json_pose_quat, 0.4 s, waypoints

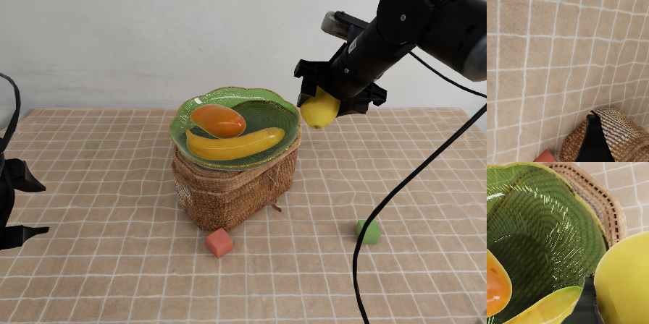R 465 -109 242, 51 22 -83, -9 -95 -30, 61. L 259 294 210, 53 0 -85, 84 16 53, 48. Camera 15 27 516, 74 -1 -67, 0 -100 1
{"right": {"position": [0.465, -0.109, 0.242], "rotation": [0.136, -0.953, 0.082, -0.258], "gripper": 0.061}, "left": {"position": [0.259, 0.294, 0.210], "rotation": [0.211, 0.622, 0.732, 0.180], "gripper": 0.048}}

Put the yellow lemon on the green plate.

{"right": {"position": [0.502, -0.034, 0.250], "rotation": [0.206, -0.928, 0.140, -0.276], "gripper": 0.020}}
